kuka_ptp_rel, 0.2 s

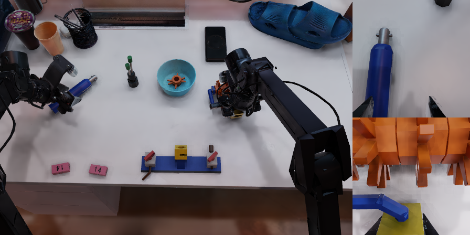R joints 18 134 115 -61 1 7, 464 -133 21, 13 3 -99, 23 -97 0, 34. L joints 14 117 88 -37 28 48, 479 346 67, 45 -38 -81, -63 -78 2, 50. Camera 17 -3 843, 46 5 -89, 5 -100 -3

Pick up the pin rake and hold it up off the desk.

R: GRIP(23.1)
L: PTP_REL {A1 -2.55, A2 -6.56, A3 -5.74, A4 1.72, A5 -2.45, A6 -5.62}
L: GRIP(51.6)
